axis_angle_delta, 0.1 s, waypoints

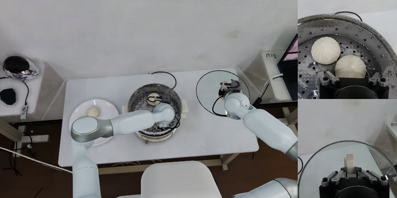R 607 -405 309, 69 -18 -71, -25 -97 0, 20. L 589 -92 156, 49 -9 -87, -19 -98 0, 85. Camera 0 18 1390, 47 -2 -88, -8 -100 -2

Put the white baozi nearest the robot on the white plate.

right rotation: -0.63 -0.22 -0.74 0.2; gripper: 0.0
left position: 0.1 -0.1 0.2; rotation: -0.06 -0.51 0.86 0.7; gripper: 6.0
